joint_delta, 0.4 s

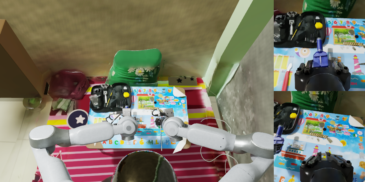R joints 15 40 -68 116 123 -20 60, 481 -125 83, 49 11 -87, 21 -98 0, 13. L joints -3 -56 58 -108 -125 7 -80, 482 59 64, 46 3 -89, 6 -100 0, 47. Camera 7 25 1304, 47 -1 -88, 0 -100 2

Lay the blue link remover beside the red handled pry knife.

R500500500500500500500499 L528478571411558413457478
